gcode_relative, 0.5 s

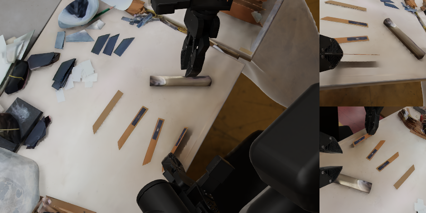R 362 -64 107, -36 51 -78, 80 -25 -54, 26. L 220 102 31, 60 -22 -77, -79 -32 -53, 2. Camera 147 192 1205, 16 -13 -98, -62 -79 0

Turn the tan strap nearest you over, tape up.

T1 G91 G1 X0.0 Y0.0 Z0.0 A0.0 B0.0 C0.0 S26.6
T2 G91 G1 X-0.1 Y0.0 Z-7.1 A0.0 B0.0 C0.0 S0.0
